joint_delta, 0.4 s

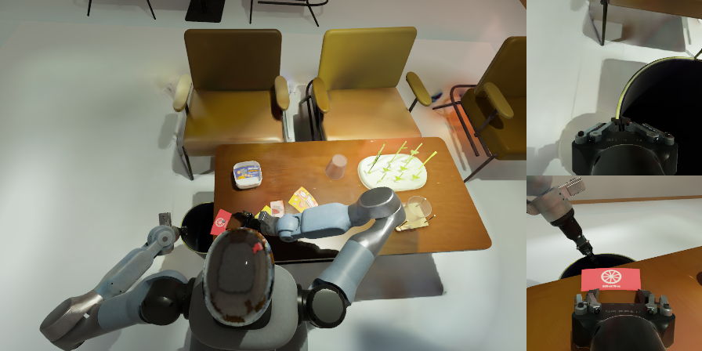R joints -145 -54 75 119 76 8 12, 348 108 604, 22 82 -53, 97 -26 0, 67. L joints 91 -28 -33 -128 -102 34 -53, 339 333 503, 43 1 -90, 18 -98 8, 4. Camera -80 -41 1778, 50 1 -87, 5 -100 2

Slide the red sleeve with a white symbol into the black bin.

R511455513421495506376499 L500500500500500500500496
